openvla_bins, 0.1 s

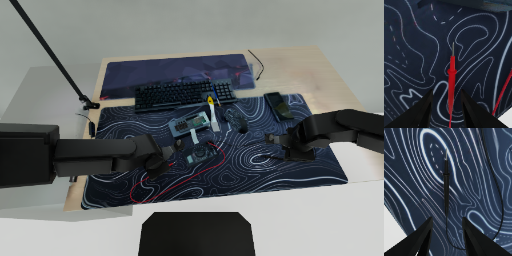R 324 89 585, 0 50 87, 15 -86 49, 40. L -116 140 591, 0 50 87, 52 74 -42, 37. Base. Camera 601, 0 -51 -86

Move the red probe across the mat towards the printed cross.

128 128 128 128 128 128 101 128 129 128 127 128 128 98 128 128 128
